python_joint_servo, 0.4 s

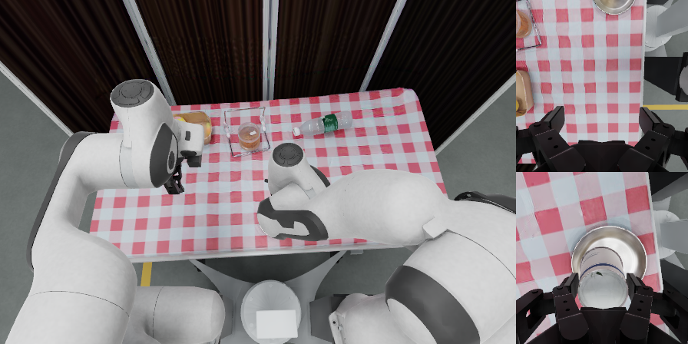R joints 17 -3 20 -155 2 151 89, 322 -16 110, -2 -2 -100, -99 16 2, 55. L joints 1 -42 1 -153 0 112 45, 331 253 326, 1 -1 -100, -100 -2 -1, 85. Camera -3 44 1066, 42 2 -91, 2 -100 -1
right.servo_j([0.291, -0.048, 0.346, -2.712, 0.032, 2.640, 1.547])
right.gripper.move(0.055)
left.servo_j([0.010, -0.729, 0.012, -2.671, -0.006, 1.960, 0.779])
left.gripper.move(0.085)

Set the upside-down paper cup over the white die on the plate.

right.servo_j([0.312, -0.095, 0.365, -2.753, 0.068, 2.662, 1.573])
